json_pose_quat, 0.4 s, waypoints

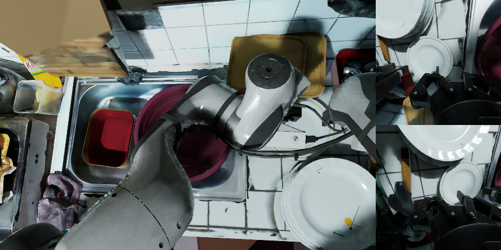R 538 -430 179, 2 17 -98, 11 98 18, 60. L 553 -261 174, 1 -17 -98, 11 98 -17, 61. Camera 358 -130 916, 24 15 -96, 2 -99 -14
{"right": {"position": [0.538, -0.430, 0.179], "rotation": [0.004, 0.054, 0.995, 0.088], "gripper": 0.060}, "left": {"position": [0.553, -0.261, 0.174], "rotation": [0.011, 0.052, 0.995, -0.086], "gripper": 0.061}}

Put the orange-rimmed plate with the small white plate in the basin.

{"right": {"position": [0.530, -0.421, 0.111], "rotation": [-0.001, 0.055, 0.995, 0.083]}, "left": {"position": [0.548, -0.264, 0.109], "rotation": [0.011, 0.052, 0.995, -0.085], "gripper": 0.060}}
